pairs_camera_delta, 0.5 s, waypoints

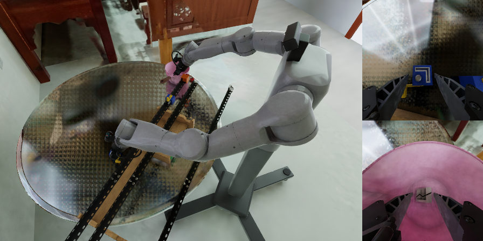R -37 -311 1398, -45 37 81, 43 -71 56, 46. L -327 160 1027, -48 46 75, 20 -77 60, 57. Camera 940, 0 -62 -78

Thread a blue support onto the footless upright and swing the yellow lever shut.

R: position x=+0 y=+0 z=+0 grip=-1 | L: position x=-6 y=+6 z=+10 rotation rx=-0.2 ry=+0.0 rz=+0.1 grip=+1
